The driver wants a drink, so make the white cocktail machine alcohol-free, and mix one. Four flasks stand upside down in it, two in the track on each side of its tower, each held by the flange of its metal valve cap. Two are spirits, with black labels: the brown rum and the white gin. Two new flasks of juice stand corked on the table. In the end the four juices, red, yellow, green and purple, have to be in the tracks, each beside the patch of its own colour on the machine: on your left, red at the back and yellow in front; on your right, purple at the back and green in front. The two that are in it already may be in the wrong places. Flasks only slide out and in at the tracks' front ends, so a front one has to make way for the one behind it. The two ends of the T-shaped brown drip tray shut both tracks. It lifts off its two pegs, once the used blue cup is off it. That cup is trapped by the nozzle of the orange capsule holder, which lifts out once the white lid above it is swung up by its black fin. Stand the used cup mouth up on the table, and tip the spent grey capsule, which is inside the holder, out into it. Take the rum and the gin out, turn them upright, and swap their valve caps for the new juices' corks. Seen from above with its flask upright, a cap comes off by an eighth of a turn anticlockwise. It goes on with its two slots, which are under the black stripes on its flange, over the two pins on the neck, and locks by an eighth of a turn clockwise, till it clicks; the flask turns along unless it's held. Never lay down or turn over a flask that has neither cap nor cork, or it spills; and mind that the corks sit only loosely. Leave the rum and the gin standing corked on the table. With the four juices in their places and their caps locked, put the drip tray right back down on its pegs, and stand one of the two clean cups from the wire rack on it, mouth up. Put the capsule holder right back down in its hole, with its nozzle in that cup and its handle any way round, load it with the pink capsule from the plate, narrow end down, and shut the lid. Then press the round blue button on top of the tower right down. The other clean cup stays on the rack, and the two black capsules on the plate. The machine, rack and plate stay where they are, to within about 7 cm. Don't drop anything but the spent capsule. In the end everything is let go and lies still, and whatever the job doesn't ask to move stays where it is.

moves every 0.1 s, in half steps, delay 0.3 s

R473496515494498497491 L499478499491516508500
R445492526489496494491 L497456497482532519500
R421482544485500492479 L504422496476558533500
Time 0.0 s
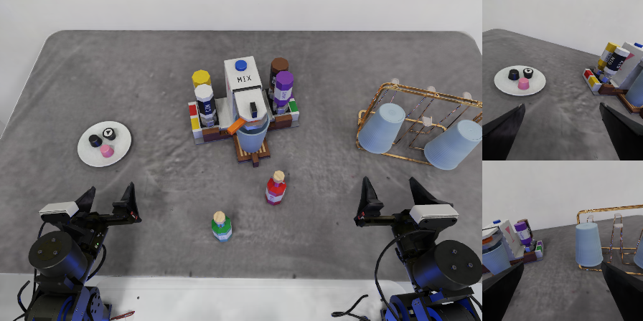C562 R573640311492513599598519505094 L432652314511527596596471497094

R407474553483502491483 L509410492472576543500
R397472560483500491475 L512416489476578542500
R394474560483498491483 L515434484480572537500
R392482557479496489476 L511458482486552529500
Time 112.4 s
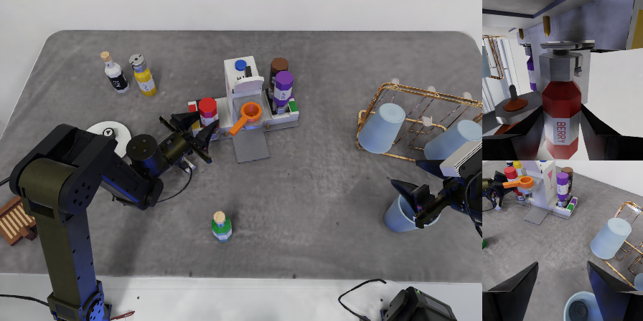C562 R575628309456562565583501556058 L483654361569499572428499569040

L492500551
L491500555
L491500555
L491500549
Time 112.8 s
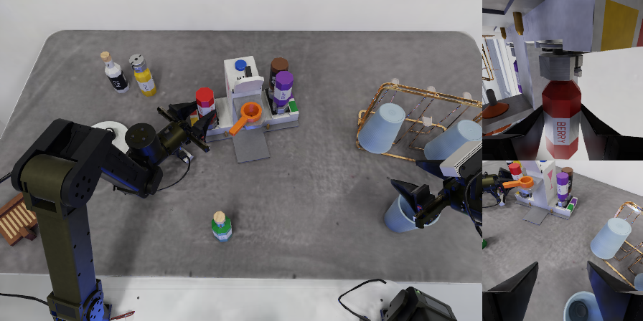C562 R575628309456562565583501556058 L481654369568499573427499568040

L493498545
L495500527
L498500510
hold
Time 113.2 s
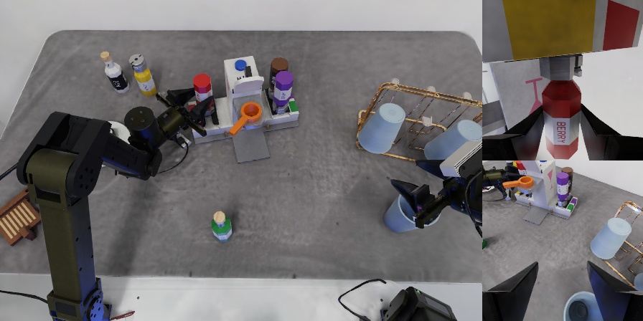C562 R575628309456562565583501556058 L479654378568499573427500568040

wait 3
L501500501500500500515
L501500501500500500515
L501502501500500500513
L501510499
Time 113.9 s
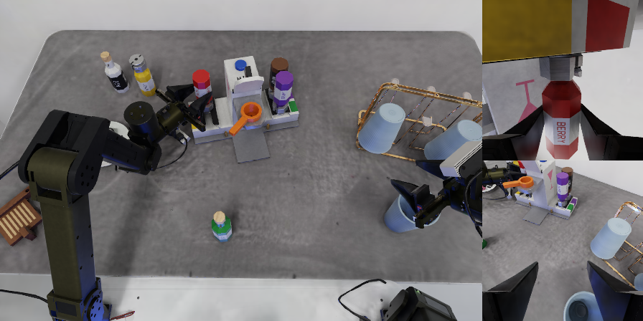C562 R575628309456562565583501556058 L478654381568500573427500568041

L482512478
L463512460
L452500457504498507500
L452490463509496513500
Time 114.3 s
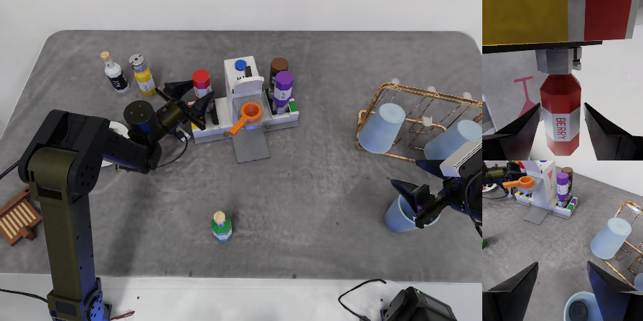C562 R575628309456562565583501556058 L478653382568498573427499568054

L453494481522486542500
L453496500534478566500
L447502514539472586500
L441508516537470596500
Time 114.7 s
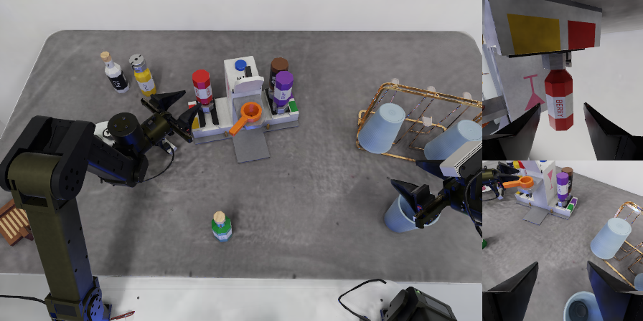C562 R575628309456562565583501556058 L470654374567502575426493566054

L439510516533474603500
L440510515527478606500
L441510513521482608500
L443508512517484610500
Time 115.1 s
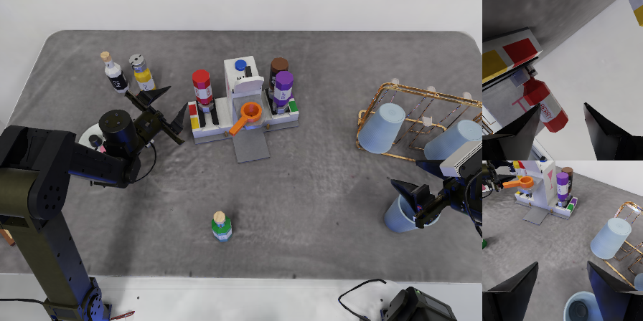C562 R575628309456562565583501556058 L460653376550513586434441547054

L449508512513490611500
L451508512510494611500
L454510512509496612500
L458510514509498612500
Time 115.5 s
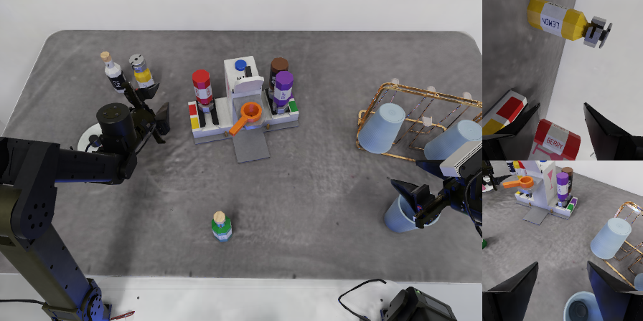C562 R575628309456562565583501556058 L450654378527526593482407532054

L463516518511500612500
L465522521511502612500
L466524528516502611500
L469522534520502610500
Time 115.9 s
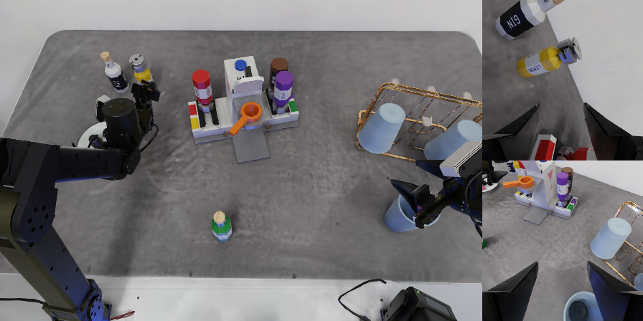C562 R575628309456562565583501556058 L444655380508531595538411526054

L472524537525498600500
L473520539526498590500
L478512529523496569500
L481506521517496550500
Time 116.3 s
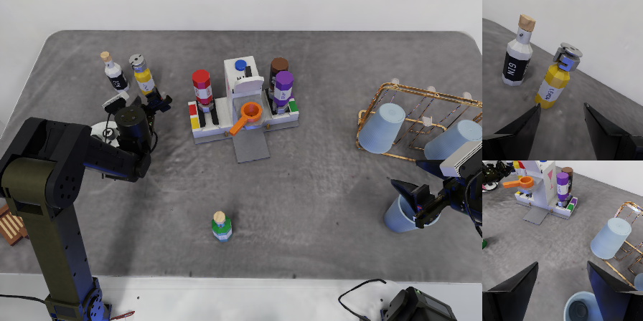C562 R575628309456562565583501556058 L438663387490520597590460517054

L487498509509496527500
L494498503504498513500
hold
L496504498
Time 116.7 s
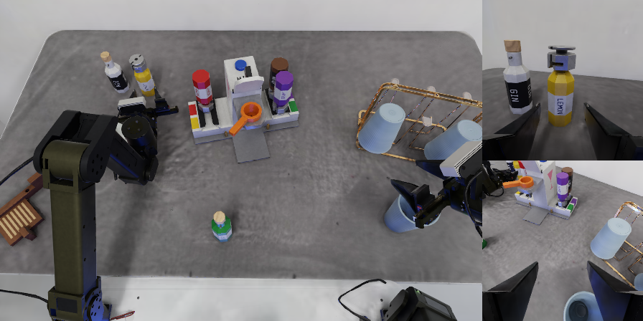C562 R575628309456562565583501556058 L435667392485503599599496515054

L496504498
L496504498
L497504500
L499504499
